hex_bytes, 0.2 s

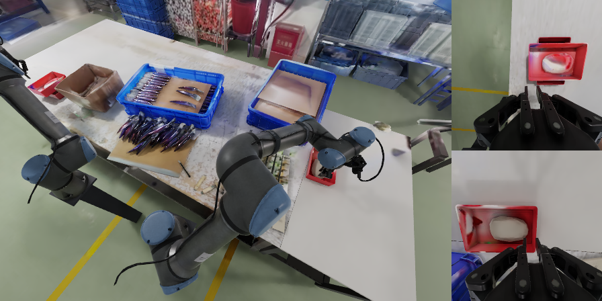R 478 799 368, 0 100 0, -38 0 -93, 22. L -1258 687 966, 0 100 -1, 37 1 93, 22. Camera 882, 0 85 53, 100 0 0

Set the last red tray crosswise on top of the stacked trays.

85383F82A7FD7FE81FC0C800800800800800800BEE
